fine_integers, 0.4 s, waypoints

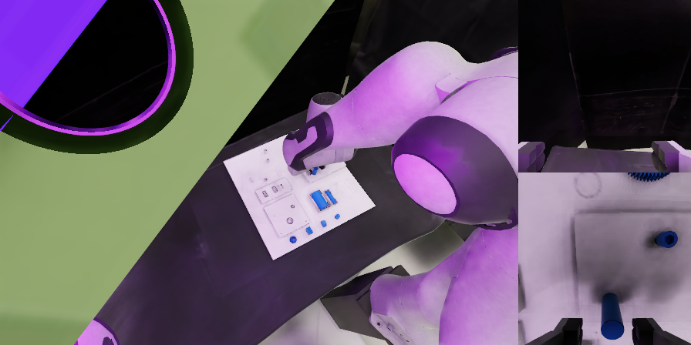R 435 -313 58, -19 3 -98, -13 -99 0, 37. L 463 259 495, 85 2 -53, 1 -100 -2, 78. Camera 197 71 813, 39 -26 -89, -55 -83 0
43452,-31318,5813,-31069,2019,2953,3684,46256,25874,49505,-27286,61,-15129,7800

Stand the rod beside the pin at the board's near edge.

43986,-31712,4763,-31120,1924,2735,3747,46254,25875,49514,-27278,64,-15145,7800
